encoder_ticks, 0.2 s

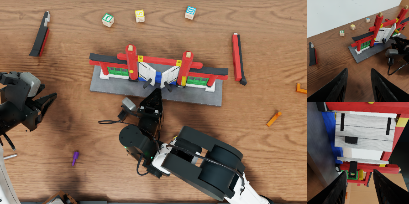R joints 61 128 49 64 77 -81, 336 14 84, 95 -29 -6, 9 9 99, 44. L joints 36 70 52 -46 56 59, 288 294 220, 70 -51 -50, -59 -81 0, 41. Camera 31 37 885, 33 -1 -94, 1 -100 1
2746,3500,2606,2778,2928,1125,44,2455,2849,2643,1527,2690,2715,41

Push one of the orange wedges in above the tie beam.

2743,3346,2543,2573,2932,1329,45,2455,2849,2643,1527,2690,2715,41
